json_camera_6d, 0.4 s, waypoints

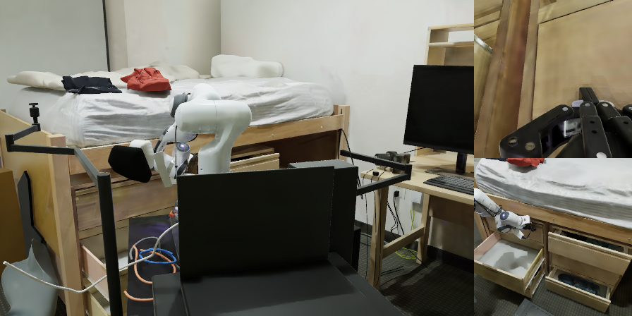R -341 131 2142, -22 55 81, -95 7 -31, 1. Camera 133, 0 -97 -24
{"arm": {"position": [-0.341, 0.131, 2.142], "rotation": [0.227, 0.832, -0.506, -0.949, 0.071, -0.308], "gripper": 0.001}}

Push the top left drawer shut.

{"arm": {"position": [-0.340, 0.126, 2.140], "rotation": [0.231, 0.829, -0.509, -0.948, 0.073, -0.311], "gripper": 0.000}}
